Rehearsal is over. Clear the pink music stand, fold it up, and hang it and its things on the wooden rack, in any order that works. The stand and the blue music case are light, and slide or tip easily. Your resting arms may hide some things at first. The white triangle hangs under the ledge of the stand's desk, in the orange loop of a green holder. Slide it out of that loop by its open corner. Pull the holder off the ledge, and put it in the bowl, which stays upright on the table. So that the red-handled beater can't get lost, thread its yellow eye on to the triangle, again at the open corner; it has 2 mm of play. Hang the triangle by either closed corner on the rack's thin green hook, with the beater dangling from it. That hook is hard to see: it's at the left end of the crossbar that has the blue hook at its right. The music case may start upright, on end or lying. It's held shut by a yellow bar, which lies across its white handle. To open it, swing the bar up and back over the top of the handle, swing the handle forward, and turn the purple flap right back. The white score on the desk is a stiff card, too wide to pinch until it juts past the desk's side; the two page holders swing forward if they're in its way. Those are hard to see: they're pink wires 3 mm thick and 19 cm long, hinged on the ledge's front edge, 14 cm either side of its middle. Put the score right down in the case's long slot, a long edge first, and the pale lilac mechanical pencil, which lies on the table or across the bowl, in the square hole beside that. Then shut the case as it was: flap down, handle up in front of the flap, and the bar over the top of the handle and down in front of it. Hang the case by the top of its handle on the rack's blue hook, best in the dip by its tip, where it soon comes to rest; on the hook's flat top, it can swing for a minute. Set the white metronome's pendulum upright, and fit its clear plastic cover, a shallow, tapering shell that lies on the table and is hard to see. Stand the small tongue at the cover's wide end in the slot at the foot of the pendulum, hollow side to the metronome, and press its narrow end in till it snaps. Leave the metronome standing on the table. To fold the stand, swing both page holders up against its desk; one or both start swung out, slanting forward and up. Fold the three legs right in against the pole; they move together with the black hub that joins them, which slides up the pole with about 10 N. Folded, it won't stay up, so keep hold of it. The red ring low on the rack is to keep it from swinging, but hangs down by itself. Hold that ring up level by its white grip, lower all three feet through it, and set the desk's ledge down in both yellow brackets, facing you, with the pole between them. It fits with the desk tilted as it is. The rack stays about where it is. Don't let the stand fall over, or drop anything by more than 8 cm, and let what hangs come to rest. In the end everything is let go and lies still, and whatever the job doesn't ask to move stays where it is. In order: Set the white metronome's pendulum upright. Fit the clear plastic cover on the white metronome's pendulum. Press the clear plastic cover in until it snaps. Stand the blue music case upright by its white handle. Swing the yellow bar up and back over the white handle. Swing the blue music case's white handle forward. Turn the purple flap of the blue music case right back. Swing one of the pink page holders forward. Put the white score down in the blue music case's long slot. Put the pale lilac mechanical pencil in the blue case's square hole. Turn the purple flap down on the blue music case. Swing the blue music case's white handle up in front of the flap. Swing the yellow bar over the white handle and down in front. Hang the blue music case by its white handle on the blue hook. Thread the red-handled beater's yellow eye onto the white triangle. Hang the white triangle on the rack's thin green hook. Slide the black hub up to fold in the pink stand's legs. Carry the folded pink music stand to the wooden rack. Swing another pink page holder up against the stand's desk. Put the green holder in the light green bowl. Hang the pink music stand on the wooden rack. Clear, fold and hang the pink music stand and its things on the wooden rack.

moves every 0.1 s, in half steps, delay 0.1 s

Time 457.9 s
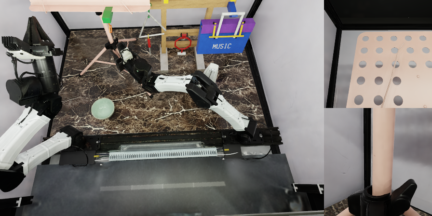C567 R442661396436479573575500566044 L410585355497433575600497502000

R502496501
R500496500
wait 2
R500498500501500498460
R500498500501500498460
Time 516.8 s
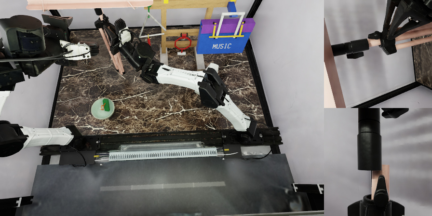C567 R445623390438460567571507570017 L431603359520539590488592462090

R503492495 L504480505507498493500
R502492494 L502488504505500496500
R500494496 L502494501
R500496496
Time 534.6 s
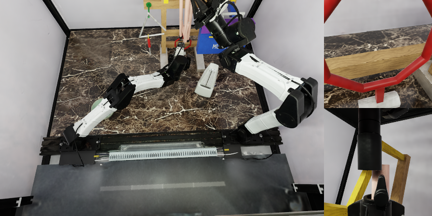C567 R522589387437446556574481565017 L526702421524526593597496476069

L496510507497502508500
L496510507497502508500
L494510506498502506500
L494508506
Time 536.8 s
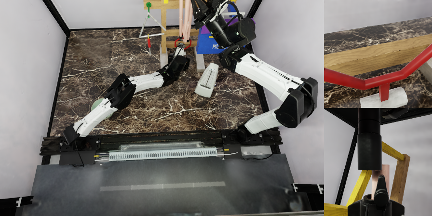C567 R522589387437446556574481565017 L526706422524529593597500475069

L505496522
L503494525
L500496526
L497500527
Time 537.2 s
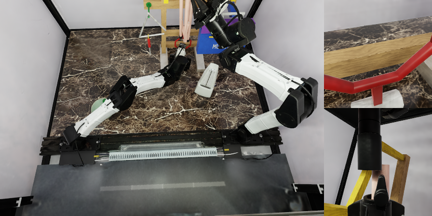C567 R522589387437446556574481565017 L528708424525528593597499475069

L494504527
L494498525
L495498523
L495498523
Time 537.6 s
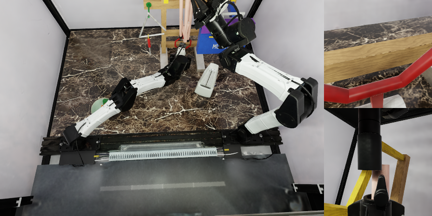C567 R522589387437446556574481565017 L528710426524528593597499475069

L496494521
L494494517
L490498512
L490492512
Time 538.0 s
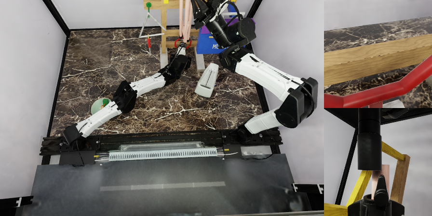C567 R522589387437446556574481565017 L529711427525528593597498475069

L491486513
L491486513
L492484512
L495490508
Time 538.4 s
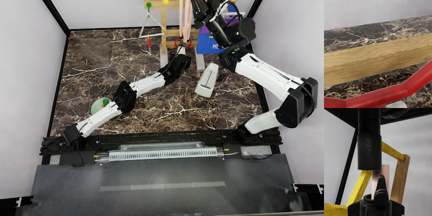C567 R522589387437446556574481565017 L528710428524528593597499475069

hold
hold
L505498496
L502500497
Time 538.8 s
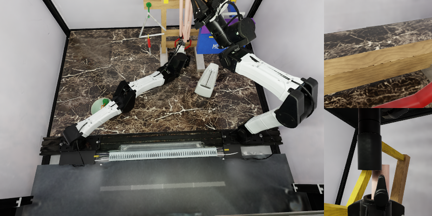C567 R522589387437446556574481565017 L527709429524528593597499475069

L502504497
L502504497
L504490498
L506484499
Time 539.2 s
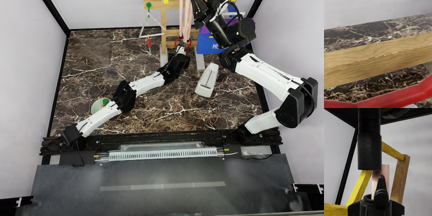C567 R522589387437446556574481565017 L527711429524529593597500475069

L506484499
L504486498
L504486498
L503486499
L502484501
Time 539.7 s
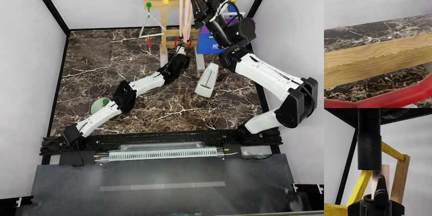C567 R522589387437446556574481565017 L527712429524529593597500475069

L502482501
L502482501
L502482501
L501482503
L501482503
L502484501
L500492500
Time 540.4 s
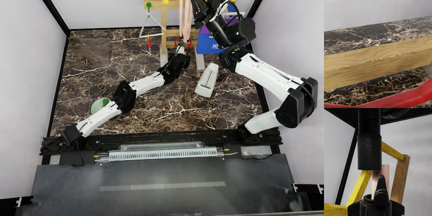C567 R522589387437446556574481565017 L527710429524528593597499475069

hold
L498504499
L498504499
L499504497
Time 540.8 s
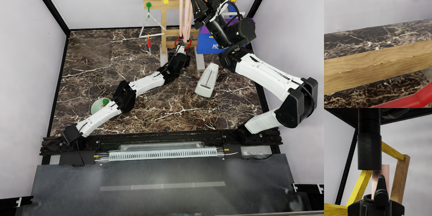C567 R522589387437446556574481565017 L527709429524528593597498475069

hold
hold
L499504502
L499506502
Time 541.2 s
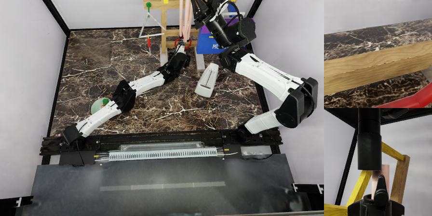C567 R522589387437446556574481565017 L527709429524528593597499475069

L500508500
L500508500499500502460
L498514499499500502460
L498520499498498503460
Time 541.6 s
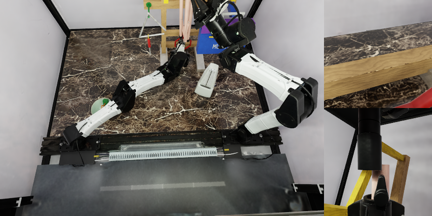C567 R522589387437446556574481565017 L527707429524528593597498475053

L497520501498498503460
L497520501499498502460
L494520501501498503460
L496520500
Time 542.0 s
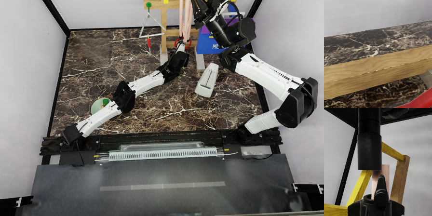C567 R522589387437446556574481565017 L528707429525528593597498475051

L496520500
L496520500
L496518500
L496518500
L496520500
L496518500
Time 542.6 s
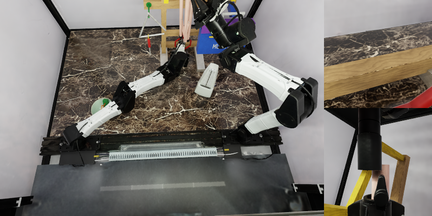C567 R522589387437446556574481565017 L528707429524526593597498475051

L498520496495500504490
L499520494493500503490
L498520496493500503490
L499518487493500503490
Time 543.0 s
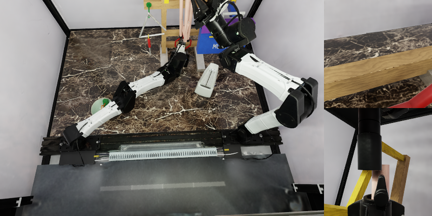C567 R522589387437446556574481565017 L528707429524525594597499476051

L498514477493500503490
L499512468493500503490
L496508469
L496506469496500502490
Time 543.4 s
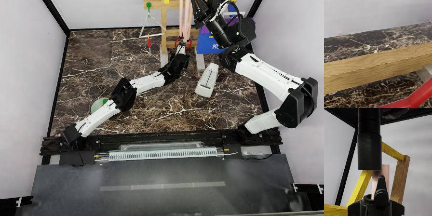C567 R522589387437446556574481565017 L528707427524525594597499476051

L497504467
L496500462499500502490
L498496456
L497494453
